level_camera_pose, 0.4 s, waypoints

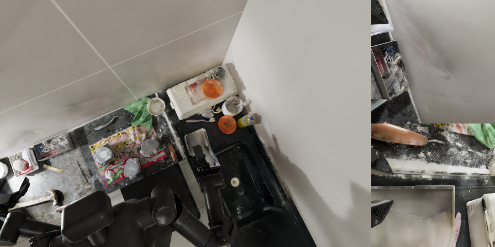R 27 1456 35, -34 82 45, 90 16 40, 39. L -851 1198 -99, -5 58 81, 100 1 5, 103. Camera 1490, 0 99 14, 100 0 0
R507864259466582545590516540039 L287800225495558581600501505103

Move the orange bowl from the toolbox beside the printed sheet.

R511850262469584544591513539039
